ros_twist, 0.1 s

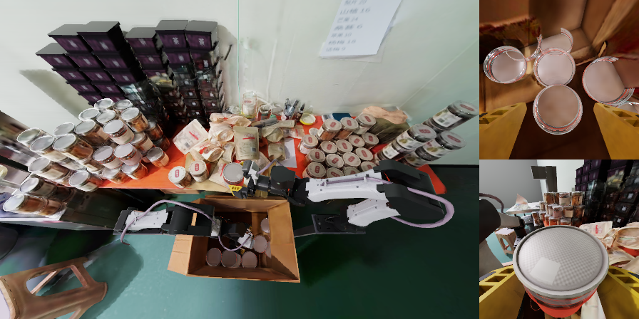R 147 16 449, 30 94 -17, 95 -31 -3, 80. L -53 -38 64, -23 -62 -75, -92 39 -4, 93. Camera -88 0 974, 51 0 -86, 0 -100 0

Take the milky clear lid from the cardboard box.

right_twist: {linear: {x: 0.000, y: 0.000, z: 0.000}, angular: {x: 0.00, y: 0.00, z: 0.00}}
right_gripper: {position: 0.039}
left_twist: {linear: {x: 0.000, y: 0.000, z: 0.000}, angular: {x: 0.00, y: 0.00, z: 0.00}}
left_gripper: {position: 0.094}
